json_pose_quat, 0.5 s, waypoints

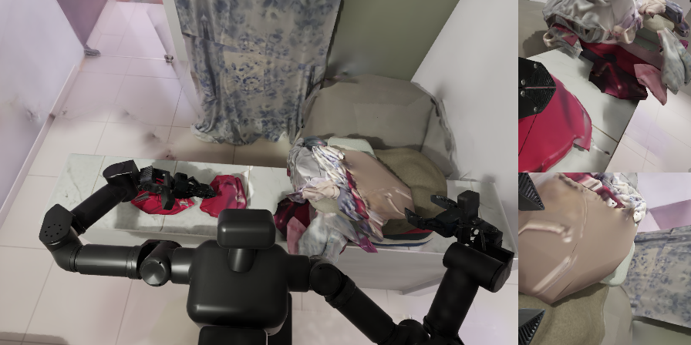R 265 -551 300, 70 40 -59, 49 -87 -1, 103. L 319 146 143, 8 -85 -52, -52 41 -75, 0. Camera -179 -43 1240, 48 1 -88, 7 -100 2
{"right": {"position": [0.265, -0.551, 0.300], "rotation": [0.117, -0.864, -0.221, -0.436], "gripper": 0.103}, "left": {"position": [0.319, 0.146, 0.143], "rotation": [0.096, 0.254, -0.834, 0.481], "gripper": 0.000}}

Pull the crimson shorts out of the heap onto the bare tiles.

{"left": {"position": [0.317, 0.161, 0.161], "rotation": [0.097, 0.253, -0.834, 0.480], "gripper": 0.024}}
